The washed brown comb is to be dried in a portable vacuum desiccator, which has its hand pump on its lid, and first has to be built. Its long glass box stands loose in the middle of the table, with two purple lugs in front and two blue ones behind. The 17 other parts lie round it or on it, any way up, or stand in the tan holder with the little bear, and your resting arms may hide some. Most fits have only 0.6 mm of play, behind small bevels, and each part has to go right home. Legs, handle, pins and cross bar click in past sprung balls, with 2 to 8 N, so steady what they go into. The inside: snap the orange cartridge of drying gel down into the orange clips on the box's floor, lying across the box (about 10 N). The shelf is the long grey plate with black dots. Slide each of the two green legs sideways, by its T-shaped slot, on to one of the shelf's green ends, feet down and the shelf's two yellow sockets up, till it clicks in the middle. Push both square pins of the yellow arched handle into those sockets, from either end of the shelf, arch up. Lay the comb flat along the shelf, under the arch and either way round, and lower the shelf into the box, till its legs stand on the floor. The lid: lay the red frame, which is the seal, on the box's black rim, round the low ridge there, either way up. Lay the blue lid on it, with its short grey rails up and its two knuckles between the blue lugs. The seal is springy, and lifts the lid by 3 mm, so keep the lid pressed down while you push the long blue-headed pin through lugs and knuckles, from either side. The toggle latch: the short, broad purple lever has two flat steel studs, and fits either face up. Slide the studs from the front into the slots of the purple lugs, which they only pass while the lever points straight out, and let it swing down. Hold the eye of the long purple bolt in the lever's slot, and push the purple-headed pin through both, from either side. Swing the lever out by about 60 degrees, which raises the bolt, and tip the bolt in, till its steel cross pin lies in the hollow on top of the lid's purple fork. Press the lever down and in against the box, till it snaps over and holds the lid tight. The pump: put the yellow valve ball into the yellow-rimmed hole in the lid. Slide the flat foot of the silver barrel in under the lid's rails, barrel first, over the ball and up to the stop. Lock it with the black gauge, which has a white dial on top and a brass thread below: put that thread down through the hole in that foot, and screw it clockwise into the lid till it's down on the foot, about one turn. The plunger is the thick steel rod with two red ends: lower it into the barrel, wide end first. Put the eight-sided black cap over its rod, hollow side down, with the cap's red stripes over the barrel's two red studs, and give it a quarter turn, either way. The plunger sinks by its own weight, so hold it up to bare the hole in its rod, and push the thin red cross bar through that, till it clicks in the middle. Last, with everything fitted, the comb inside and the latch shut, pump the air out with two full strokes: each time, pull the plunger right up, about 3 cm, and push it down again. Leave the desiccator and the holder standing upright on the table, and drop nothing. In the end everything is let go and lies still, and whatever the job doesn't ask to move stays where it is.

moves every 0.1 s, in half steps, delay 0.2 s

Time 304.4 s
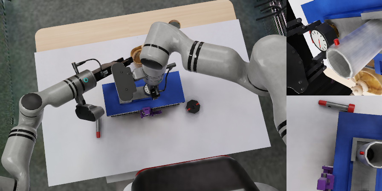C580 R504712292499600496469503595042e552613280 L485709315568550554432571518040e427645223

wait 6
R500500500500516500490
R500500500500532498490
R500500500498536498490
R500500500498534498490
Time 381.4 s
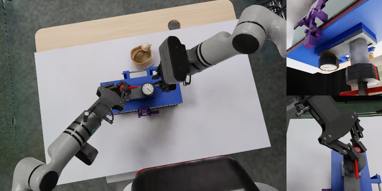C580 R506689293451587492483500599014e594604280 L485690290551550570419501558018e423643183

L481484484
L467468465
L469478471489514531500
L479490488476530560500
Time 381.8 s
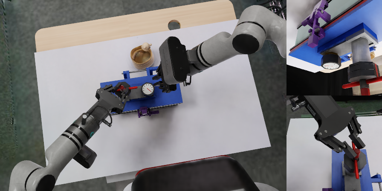C580 R507689293451587492483500599014e594604280 L484687287552550570419502558021e421642185

L492490515473542574500
L504492524469548575500
L509486533465556573504e542420787
L513484531459562568500e592390754
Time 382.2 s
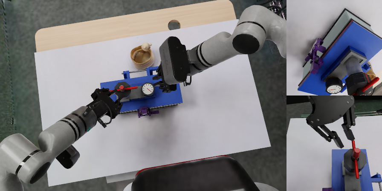C580 R507690293451587492483500599014e594604280 L481688283539580546435488575021e418639208

L521488530456562558500e622388693
L524496524457556550500
L517522514477530528500
L516540506497508506500
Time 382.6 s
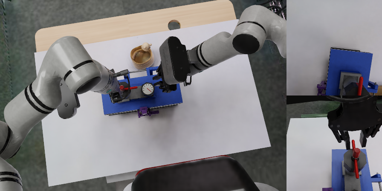C580 R507690293451587492483500599014e594604280 L481689288507600505478496597025e432623252

L502540502
L502526504
L501512506502500498494
L502504504500500498494
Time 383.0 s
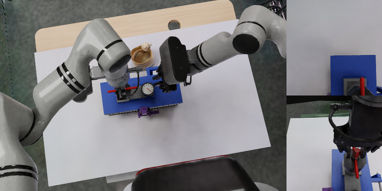C580 R507690293451587492483500599014e594604280 L483695288499600499486501599025e442620258

L502498504
L503498506
L503498506
L504498504
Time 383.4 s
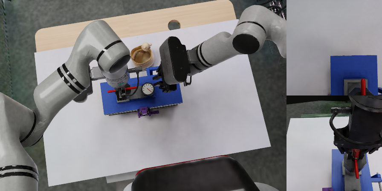C580 R507690293451587492483500599014e594604280 L483696288500600498486502599019e442620258

L504498504
L504498504
L504498504502500500481
L503498506502500500481
L502498504502500498487
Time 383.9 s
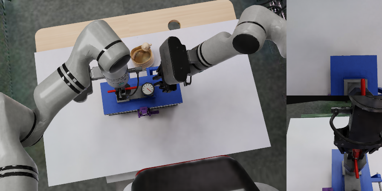C580 R507690293451587492483500599014e594604280 L483696288499600498486502599017e442620258

L502498502502500498487
L502498502500500498487
L502498504
L504498504
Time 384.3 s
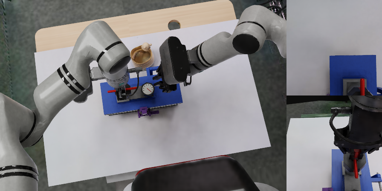C580 R507690293451587492483500599014e594604280 L483696289500600499486501599014e442620257

L504498502
L504498502
L502498502
L502498504
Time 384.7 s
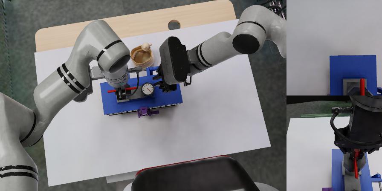C580 R507690293451587492483500599014e594604280 L483696289500600499486501599014e442620258

L504498504
L504498502
L504498502
L502498502
L502498502
L502498504
L504498504
L504498502
L504498502
L502498502
L502498502
L502498504
L504498504
L504498502
L504498502
L502498502
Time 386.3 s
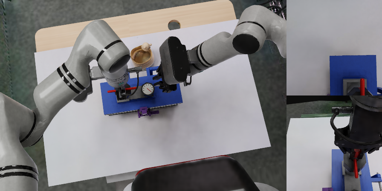C580 R507690293451587492483500599014e594604280 L483696289500600499486501599014e442620258

L502498502
L502498504
L504498504
L504498502
L504498502
L502498502
R528510503502502496500 L502498502
R556520507507504495500 L504498504
R571526511507504493500 L504498504
R545514508504504496500 L504498502
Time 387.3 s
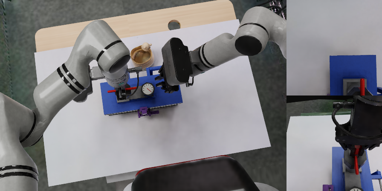C580 R510691293452588493484499599014e596604279 L483696289500600499486501599014e442620258

R544514506504504496500 L502498502
R556518507507504495500 L502498502
R571526509507504493500 L502498502
R543514508504502496500 L504498504
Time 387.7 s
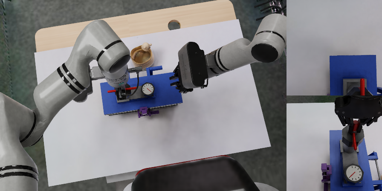C580 R521695294455589498486496599014e603603275 L483696289500600499486501599014e442620258

R544514506505504494500e519486488 L504498504
R556518507507504495500e526482484 L502500502
R571524509507504493500
R543512508504504496500 L502498502
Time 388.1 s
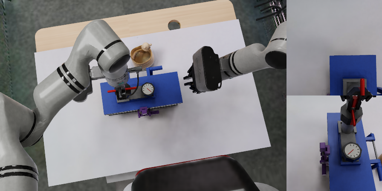C580 R532698296459591502488493599014e608601272 L483696289500600499486501599014e442620258

R544512506504502496500 L504498502
R556518507507502495500 L504498502
R567524509507504493500 L502498502
R544514506504502496500 L502498502
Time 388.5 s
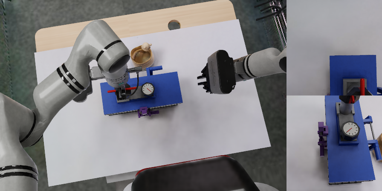C580 R543702297462592506490489599014e613600268 L483696289500600499486501599014e442620258

R534510505504504496500 L504498502
R534510505504504496500 L504500502
R534512503 L502500502
R528510505502502498500 L502498502
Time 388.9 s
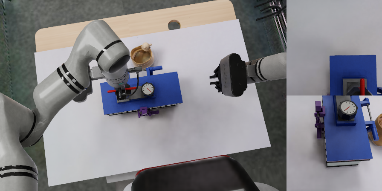C580 R552705298466593510492486599014e617599264 L483696289500600499486501599014e442620258

R520506504504504498500 L502498502
R516504504 L504500502
R514504501 L504500502
R514504503500500498500 L502500502
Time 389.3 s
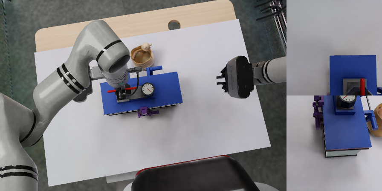C580 R558707298467594513493484599014e619599262 L483696289500600499486501599014e442620258

R512504503 L502498502
R512504503502500498500 L502498502
R512504503 L504500502
R506502503 L504500502
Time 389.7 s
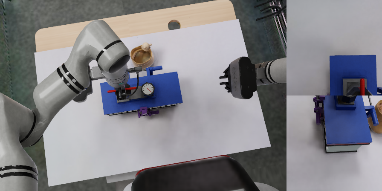C580 R560708299468594513492484598014e620599261 L483696289500600499486501599014e442620258

L502498502
L502498502
L504500502
L504500502
L502498502
L502498502
L504500502
L504500502
L502498502
L502498502
L502500502
L504500502
L504498502
L502498502
L502500502
L502500502
L502498502
L504498504
L504498504
L502500502
hold
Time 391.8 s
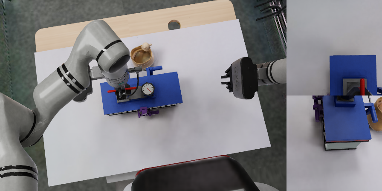C580 R561708299469594514493483598014e620599261 L483696289500600499486501599014e442620258

L502498502
L504498502
L504498502
R446510493495496514487 L502498502
R395520488488492525487 L502500502
R367524481483492532495 L502500502
R365524481483492532500 L502498502
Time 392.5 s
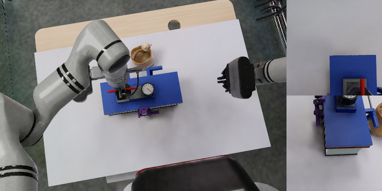C580 R555710299463592511491485598003e618603262 L483696289500600499486501599014e442620258

R367524479483492532500 L504498502
R366524477483490532500 L504498502
R366524477481492532500 L502500502
R362522475481490532500 L502500502
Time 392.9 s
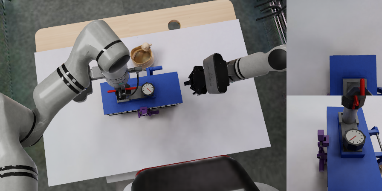C580 R529715297443582499487492599000e607620265 L483696289500600499486501599014e442620258

R414510478488494519500 L502500502
R466500481493498505500 L502498502
L504498502
L502498502
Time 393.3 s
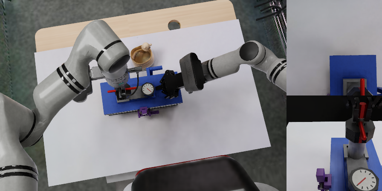C580 R508718294430571489483499598000e592632266 L483696289500600499486501599014e442620258

L502500502
L502500502
L502498502
L502498502
L502498502
L502498502
L502498502
L502500502
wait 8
R500506500
R500510500
R496508500
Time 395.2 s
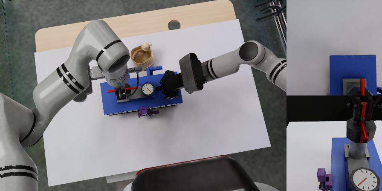C580 R509718294431571488482499598000e592632266 L483696289500600499486501599014e442620257

R494504499
R494504499
R494504499
R496502500
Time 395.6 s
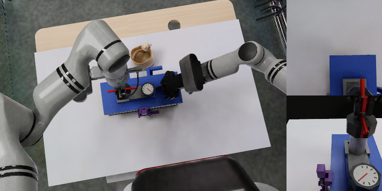C580 R509720294431571488482499598000e591633266 L483696289500600499486501599014e442620257

R496502500
R496504500
R494504499
R500500500
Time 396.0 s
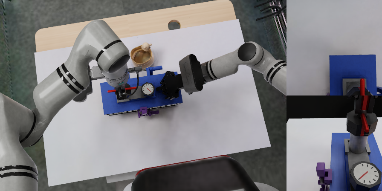C580 R509721294431571488482499598000e590633266 L483696289500600499486501599014e442620257

R500500500
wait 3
L500494500
L500490500
L500486500
L498490500
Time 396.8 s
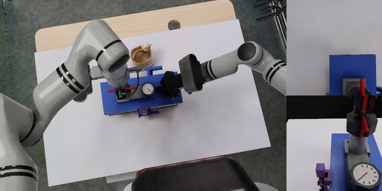C580 R509721294431571488482499598000e590634266 L483696289500600499486501599014e442620258

L498490498
L498488498
L498486498
L498488498
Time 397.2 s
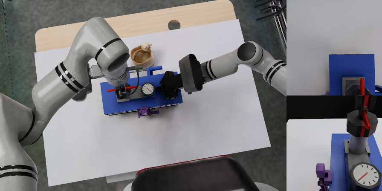C580 R509721294431571488482499598000e590634266 L483694289500600499486501599014e442619258

L496488498
L496488498
L496488498
L496490498
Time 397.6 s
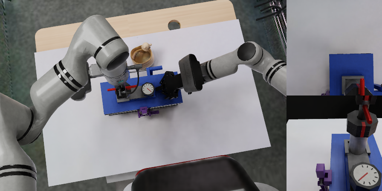C580 R509721294431571488482499598000e590634266 L483692289501600499486501599014e442618258

L496488498
L496488498
L494488497
L494490495
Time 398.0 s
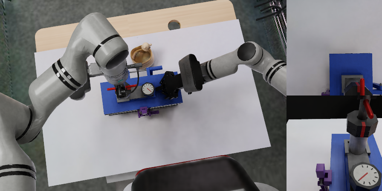C580 R509721294431571488482499598000e590634266 L483690289501600499486501599014e442617259

L494488495
L494488497
L494488497
L494490495
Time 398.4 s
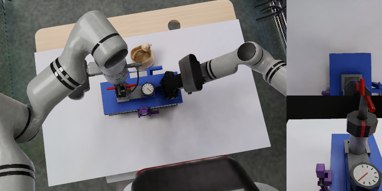C580 R509721294431571488482499598000e590634266 L483688289501600499486501599014e441617259

L494494495
L494494497
L494496497
L500500500500500500490
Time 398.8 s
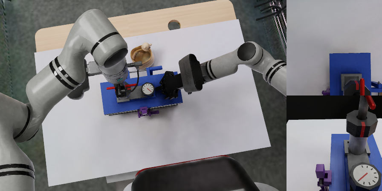C580 R509721294430571488482499598000e590634266 L483687289501600499486501599014e441616259

hold
hold
hold
hold
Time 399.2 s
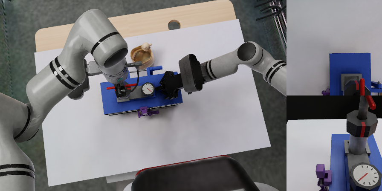C580 R509721294430571488482499598000e590634266 L483687289501600499486501599014e441616259

L500504500
L500508500
L500512498
L500510500
L498510498
L498512498
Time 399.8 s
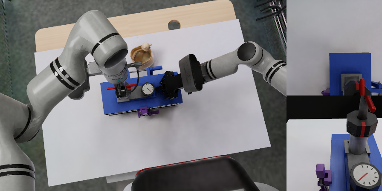C580 R509721294431571488482499598000e590634266 L483688289501600499486501599014e441617259

L498514498
L498510498
L498510498
L498514498
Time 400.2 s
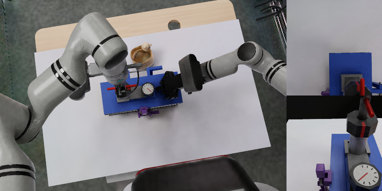C580 R509721294431571488482499598000e590634266 L483690289501600500486501599014e441618259

L498516498
L498512498
L498512498
L498514498
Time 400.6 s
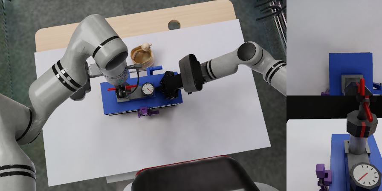C580 R509721294431571488482499598000e590634266 L483691289501600500486501599014e441618258

L500500500
L500500500
hold
hold
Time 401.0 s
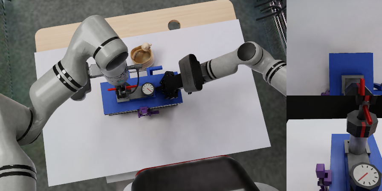C580 R509721294431571488482499598000e590634266 L483692289501600499486501599014e441619258

L498506500
L498510500
L498514500
L500500500
L500500500
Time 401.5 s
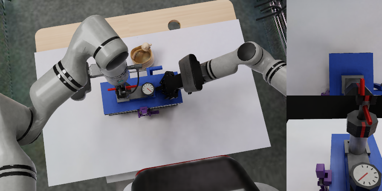C580 R509721294431571488482499598000e590634266 L483692289501600499486501599014e442619258

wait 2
L498506500
L498510500
L498512500
L500500500
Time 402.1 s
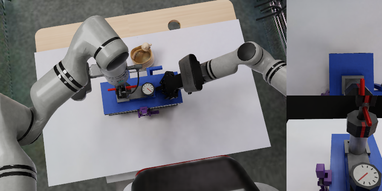C580 R509721294431571488482499598000e590634266 L483693289501600499486501599014e442619258

L500500500
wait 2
L498506500
L498510500
L498510500
L500500500
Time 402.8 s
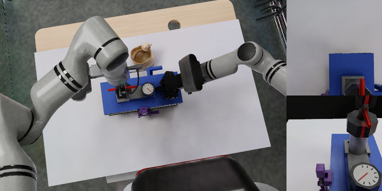C580 R509721294431571488482499598000e590634266 L483694289501600499486501599014e442619258

L500500500
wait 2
L498500500500500498490
L496500498501500494490
hold
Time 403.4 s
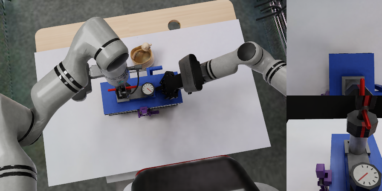C580 R509721294431571488482499598000e590634266 L483694289501600499486501599014e441620258

hold
hold
hold
hold
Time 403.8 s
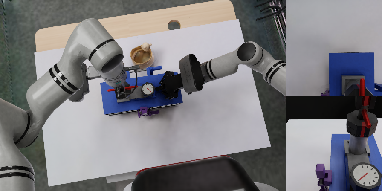C580 R509721294431571488482499598000e590634266 L483694289504600500486501599014e440620257

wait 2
L498500500500500504490
L498506500
L498512498
L498514498
L498514500
L498514500
